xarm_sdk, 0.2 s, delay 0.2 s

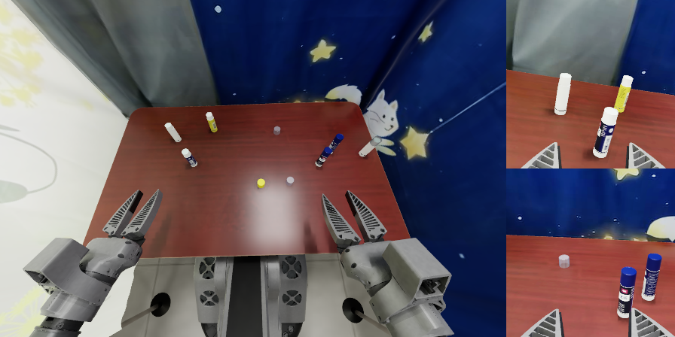R 237 -227 160, 90 10 -42, 12 -99 2, 51. L 257 243 142, 94 -12 -33, -5 -98 19, 50. Base. Camera 129 -35 563, 43 2 -90, -1 -100 -2
right.set_servo_cartesian([237.3, -226.6, 160.4, 177.6, -65.2, 9.0])
right.set_gripper_position(360)
left.set_servo_cartesian([257.3, 242.5, 141.6, 150.3, -67.5, 24.7])
left.set_gripper_position(357)
base.move(0.0, 0.0, 0.0)

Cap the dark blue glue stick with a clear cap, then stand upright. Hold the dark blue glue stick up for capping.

right.set_servo_cartesian([253.4, -201.3, 116.3, 179.0, -63.5, 12.0])
right.set_gripper_position(363)
left.set_servo_cartesian([289.1, 234.0, 100.7, 162.4, -71.9, 7.0])
left.set_gripper_position(363)
base.move(-0.2, -0.2, 0.0)
